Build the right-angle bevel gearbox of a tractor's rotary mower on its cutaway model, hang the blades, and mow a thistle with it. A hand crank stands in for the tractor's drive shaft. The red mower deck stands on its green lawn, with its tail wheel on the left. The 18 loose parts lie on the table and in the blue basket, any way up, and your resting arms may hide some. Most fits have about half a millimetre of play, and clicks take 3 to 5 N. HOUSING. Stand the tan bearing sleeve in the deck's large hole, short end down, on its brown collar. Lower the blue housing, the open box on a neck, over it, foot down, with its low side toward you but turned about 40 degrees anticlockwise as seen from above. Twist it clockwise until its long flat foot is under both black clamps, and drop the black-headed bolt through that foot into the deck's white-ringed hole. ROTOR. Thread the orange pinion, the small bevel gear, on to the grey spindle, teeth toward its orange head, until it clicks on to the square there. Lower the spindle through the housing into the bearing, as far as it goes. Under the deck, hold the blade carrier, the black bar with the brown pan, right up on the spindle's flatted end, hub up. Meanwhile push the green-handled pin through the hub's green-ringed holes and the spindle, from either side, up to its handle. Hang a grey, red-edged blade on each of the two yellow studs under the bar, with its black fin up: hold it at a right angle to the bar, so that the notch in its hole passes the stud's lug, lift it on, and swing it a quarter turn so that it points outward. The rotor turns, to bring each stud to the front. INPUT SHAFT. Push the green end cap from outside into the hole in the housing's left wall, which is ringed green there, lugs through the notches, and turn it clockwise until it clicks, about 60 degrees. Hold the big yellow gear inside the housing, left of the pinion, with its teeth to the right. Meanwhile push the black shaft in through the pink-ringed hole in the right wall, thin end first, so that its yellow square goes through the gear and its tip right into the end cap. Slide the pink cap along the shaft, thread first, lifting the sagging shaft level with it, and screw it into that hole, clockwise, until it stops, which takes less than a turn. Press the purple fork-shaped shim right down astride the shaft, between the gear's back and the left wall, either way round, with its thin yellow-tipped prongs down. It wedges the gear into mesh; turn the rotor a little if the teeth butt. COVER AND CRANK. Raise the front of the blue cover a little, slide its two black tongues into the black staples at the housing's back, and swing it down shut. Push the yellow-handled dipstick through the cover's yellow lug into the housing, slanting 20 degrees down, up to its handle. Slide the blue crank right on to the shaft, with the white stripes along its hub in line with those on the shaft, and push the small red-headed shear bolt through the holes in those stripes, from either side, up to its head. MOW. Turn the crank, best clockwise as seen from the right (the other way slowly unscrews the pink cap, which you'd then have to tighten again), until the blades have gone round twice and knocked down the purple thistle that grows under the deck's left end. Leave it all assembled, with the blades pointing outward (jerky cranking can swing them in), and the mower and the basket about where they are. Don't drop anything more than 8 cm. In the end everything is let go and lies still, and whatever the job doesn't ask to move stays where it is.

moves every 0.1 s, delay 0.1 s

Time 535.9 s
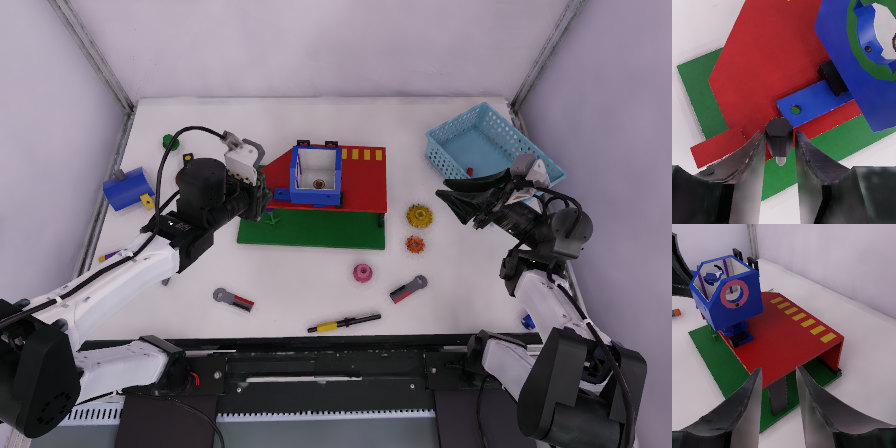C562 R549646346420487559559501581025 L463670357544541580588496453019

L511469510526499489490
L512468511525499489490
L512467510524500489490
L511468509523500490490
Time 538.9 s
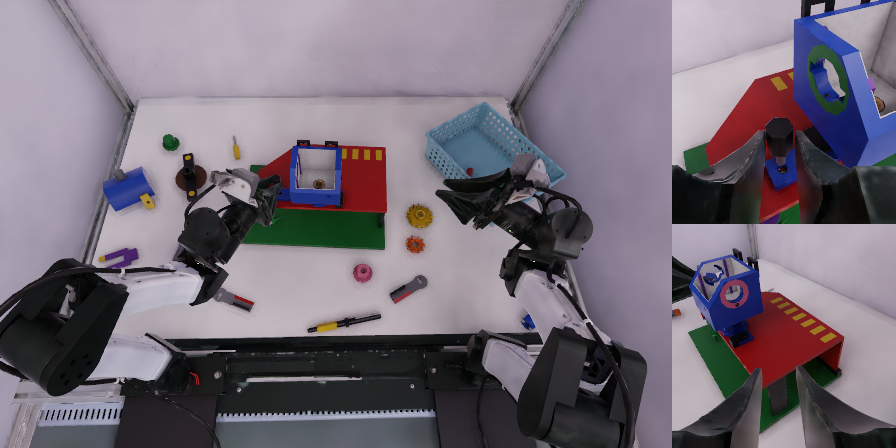C562 R549646346420487559559501581025 L469665360548494588588501452019

L500506500
hold
hold
hold
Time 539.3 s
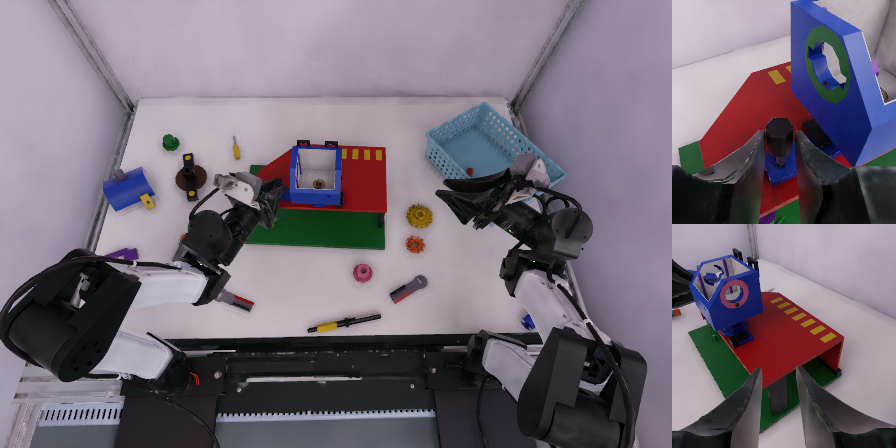C562 R549646346420487559559501581025 L469667360548494588588501452019

hold
hold
hold
L500502500
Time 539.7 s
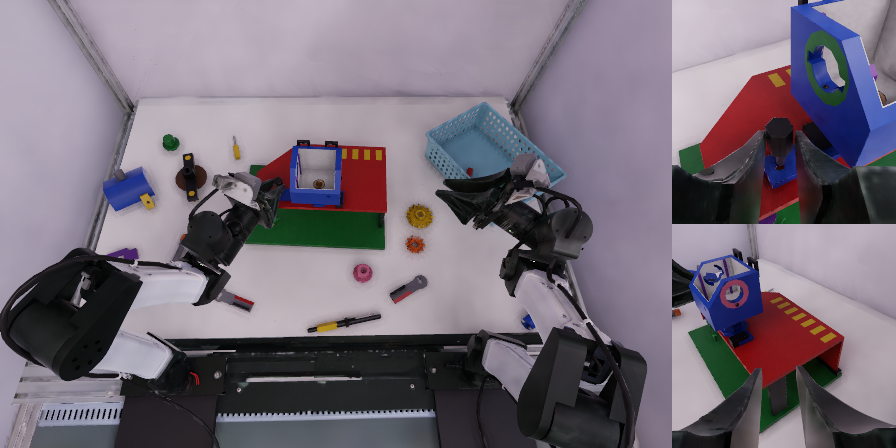C562 R549646346420487559559501581025 L469666360548493587588501452019

hold
hold
hold
L499504501
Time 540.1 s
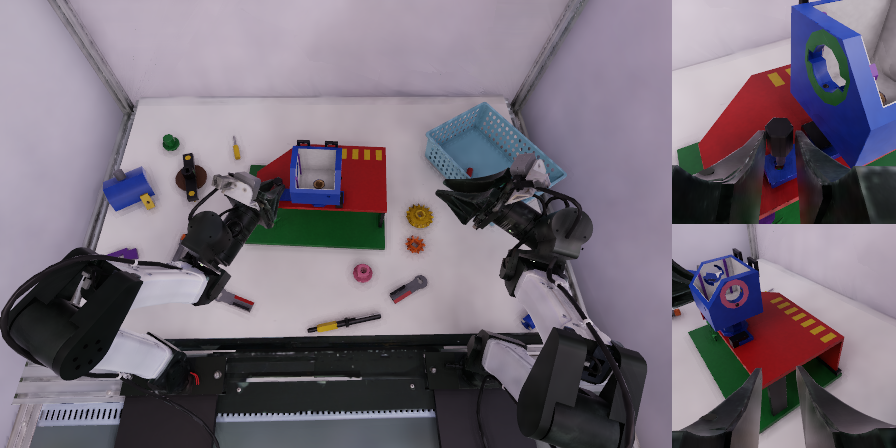C562 R549646346420487559559501581025 L469666360548493588588500452019

L499507501
L498509502499500500490
L498509502
L498506501
